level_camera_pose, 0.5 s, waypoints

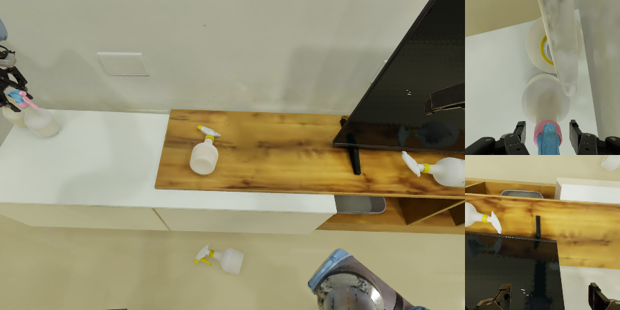R 409 328 313, 1 87 49, -100 3 -3, 88. L -678 610 571, 27 96 -8, 27 1 96, 55. Camera 1187, 2 85 53, 100 -2 0
R602582328501587549400503497088 L330653393527596492527501596055

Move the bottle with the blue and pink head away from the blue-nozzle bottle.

L330653392527596492527501596055
